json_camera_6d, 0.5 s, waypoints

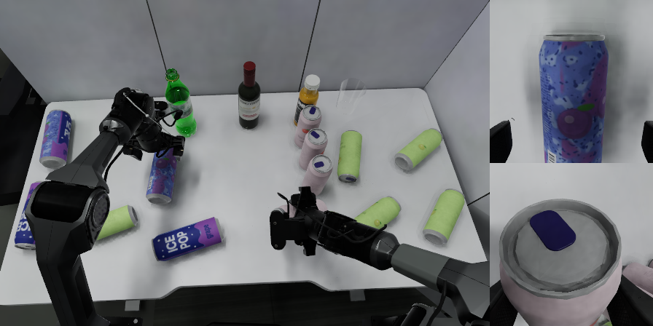R 118 123 794, -18 1 98, -7 -100 0, 57. L -220 -20 881, 1 44 90, 100 4 -3, 96. Camera 870, 0 -46 -89
{"right": {"position": [0.118, 0.123, 0.794], "rotation": [-0.981, 0.067, -0.183, -0.068, -0.998, 0.000], "gripper": 0.057}, "left": {"position": [-0.220, -0.020, 0.881], "rotation": [0.053, -0.896, 0.442, 0.999, 0.044, -0.031], "gripper": 0.096}}

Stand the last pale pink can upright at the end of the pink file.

{"right": {"position": [0.141, 0.100, 0.777], "rotation": [-0.857, -0.303, -0.417, 0.342, -0.939, -0.020], "gripper": 0.042}, "left": {"position": [-0.220, -0.020, 0.881], "rotation": [0.053, -0.896, 0.442, 0.999, 0.044, -0.031], "gripper": 0.096}}
